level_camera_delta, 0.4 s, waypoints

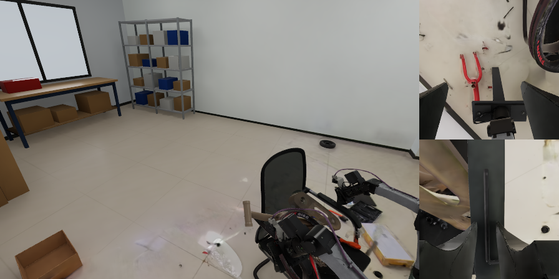R 811 912 987, -32 81 50, 85 1 53, 23. L 297 792 520, -22 88 42, 90 1 44, 87. Camera 1127, 0 43 90, 100 0 0

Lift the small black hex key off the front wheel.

R499479503504500502501 L500500500
